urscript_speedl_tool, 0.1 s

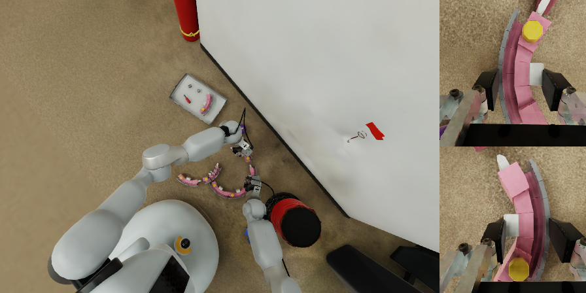R 189 1239 -102, 10 90 42, 98 -1 -21, 47. L 138 1219 40, 29 91 -29, -68 -2 -74, 47. Camera 1267, 0 100 6, 100 0 0

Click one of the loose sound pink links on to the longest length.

speedl(in_tool([0.000, 0.000, 0.000, 0.00, 0.00, 0.00]), a=5) # right
rq_move(201) # right
speedl(in_tool([0.001, 0.003, -0.002, 0.00, 0.00, 0.00]), a=5) # left
rq_move(199) # left
